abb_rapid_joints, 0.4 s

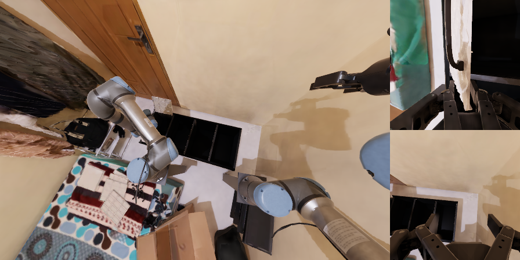R joints -73 -54 -111 -77 82 15, 374 -362 1275, 49 1 -87, -1 -100 -1, 88. L joints -42 -162 -111 -11 108 -39, 324 580 490, -37 4 -93, 92 -10 -37, 30. Camera 71 -20 1598, 31 15 -94, 18 -98 -10
T_ROB_R: MoveAbsJ [-72.7,-53.9,-111.3,-76.7,82.1,15.0], vmax, fine, tool0;
T_ROB_R: g_MoveTo 87.6;
T_ROB_L: MoveAbsJ [-42.1,-161.5,-110.9,-10.8,107.8,-38.9], vmax, fine, tool0;
T_ROB_L: g_MoveTo 30.0;

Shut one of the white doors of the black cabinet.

T_ROB_L: MoveAbsJ [-45.4,-163.6,-104.9,-18.6,109.8,-43.1], vmax, fine, tool0;
T_ROB_L: g_MoveTo 29.5;
